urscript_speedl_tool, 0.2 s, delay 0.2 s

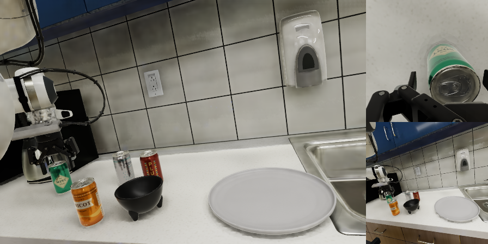R -475 217 727, 0 100 0, -98 0 -20, 88. Camera 293, -3 17 98, 98 19 0

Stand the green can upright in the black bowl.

speedl(in_tool([0.002, -0.001, 0.002, 0.00, 0.00, 0.00]), a=5)
rq_move(1)
